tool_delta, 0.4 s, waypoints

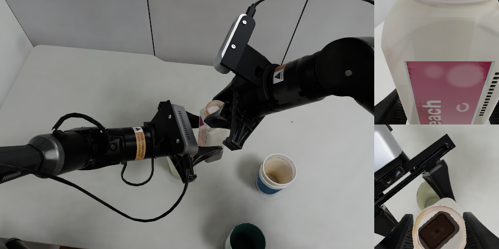R 49 412 270, -58 78 24, 38 0 93, 35. L 42 500 268, 88 37 29, 31 -1 -95, 57. Camera 717, 0 86 51, 100 0 0

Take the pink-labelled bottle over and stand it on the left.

R501499500501499501517 L499500500500499500494
